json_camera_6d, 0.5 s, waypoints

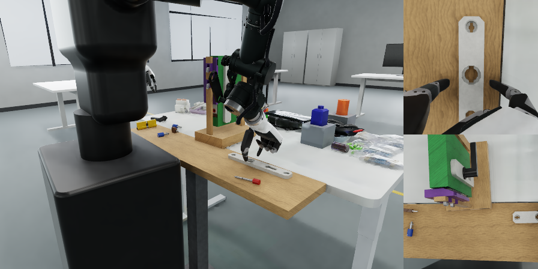R 163 68 825, -19 87 45, 73 -18 65, 55, tips -3 98 205, -4 173 214, -13 120 143, -34 125 145, -52 130 146. L -246 -232 1363, 39 89 23, 6 -27 96, 39, tips 11 105 207, 12 164 212, 20 120 144, 41 126 145, 59 131 145. Camera 348, -1 -95 -30
{"right": {"position": [0.163, 0.068, 0.825], "rotation": [-0.654, -0.453, 0.606, 0.734, -0.183, 0.655], "gripper": 0.055, "thumb": [-0.003, 0.098, 0.205], "index": [-0.004, 0.173, 0.214], "middle": [-0.013, 0.120, 0.143], "ring": [-0.034, 0.125, 0.145], "little": [-0.052, 0.130, 0.146]}, "left": {"position": [-0.246, -0.232, 1.363], "rotation": [-0.919, 0.362, 0.156, 0.055, -0.274, 0.960], "gripper": 0.039, "thumb": [0.011, 0.105, 0.207], "index": [0.012, 0.164, 0.212], "middle": [0.020, 0.120, 0.144], "ring": [0.041, 0.126, 0.145], "little": [0.059, 0.131, 0.145]}}

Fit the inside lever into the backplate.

{"right": {"position": [0.163, 0.067, 0.825], "rotation": [-0.653, -0.454, 0.606, 0.734, -0.183, 0.654], "gripper": 0.060, "thumb": [-0.003, 0.099, 0.205], "index": [-0.004, 0.172, 0.213], "middle": [-0.013, 0.120, 0.143], "ring": [-0.034, 0.125, 0.145], "little": [-0.052, 0.130, 0.146]}, "left": {"position": [-0.228, -0.222, 1.358], "rotation": [-0.881, 0.437, -0.181, -0.305, -0.232, 0.924], "gripper": 0.045, "thumb": [0.011, 0.106, 0.207], "index": [0.012, 0.164, 0.212], "middle": [0.020, 0.120, 0.144], "ring": [0.041, 0.126, 0.145], "little": [0.059, 0.131, 0.145]}}
